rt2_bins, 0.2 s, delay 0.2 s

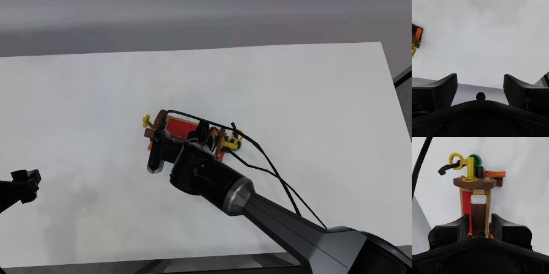R 349 34 164, 39 -2 -92, -88 27 -38, 34. L 263 367 283, 49 9 -87, -22 97 -3, 65. Camera 177 18 774, 31 -1 -95, -3 -100 0

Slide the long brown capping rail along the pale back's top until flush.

0 135 126 127 135 126 129 169 128 128 128 128 128 128 89
